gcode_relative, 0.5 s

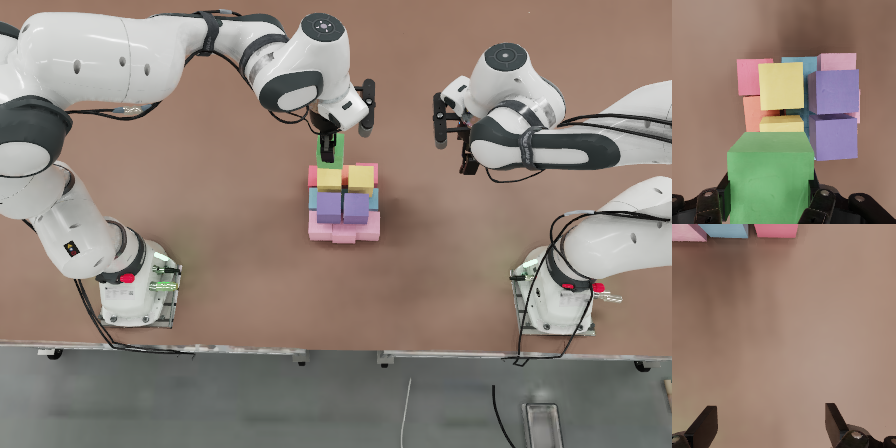R 245 -285 174, 1 -4 -100, 100 -1 1, 85. L 225 36 230, -5 -1 -100, -100 4 5, 55. Camera -311 4 1156, 35 1 -94, 2 -100 -1

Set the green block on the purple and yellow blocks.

T1 G91 G1 X0.2 Y-0.2 Z0.4 A0.1 B0.1 C0.3 S85.6
T2 G91 G1 X-31.3 Y-21.8 Z-20.2 A-0.2 B0.0 C1.3 S40.3
